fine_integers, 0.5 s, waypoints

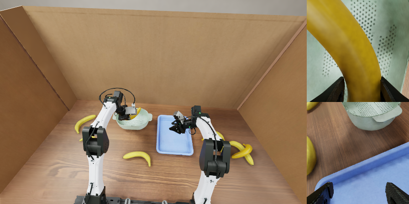R 425 -132 176, 17 80 -58, 92 -34 -20, 58. L 504 181 146, 25 -33 -91, -96 -19 -20, 38. Camera -49 -19 901, 69 3 -72, 6 -100 2
42486,-13172,17588,-19726,-12223,-8341,5759,50390,18121,14571,22655,-19373,6366,3843

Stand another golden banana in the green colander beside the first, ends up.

44190,-26545,14068,-23247,-17865,-5596,5792,55345,20286,12496,23641,-22503,5023,0
